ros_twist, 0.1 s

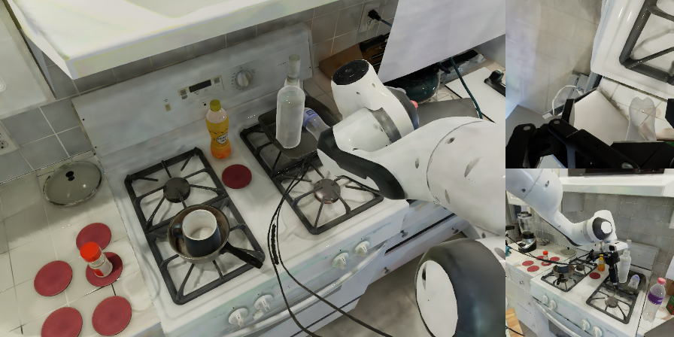R 514 -160 207, -1 -42 -91, 81 53 -26, 86. Camera -4 260 959, 60 -11 -79, -18 -98 0

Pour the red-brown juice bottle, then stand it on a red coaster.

twist: {linear: {x: 0.040, y: -0.146, z: -0.001}, angular: {x: 0.30, y: -0.38, z: -0.51}}
gripper: {position: 0.086}
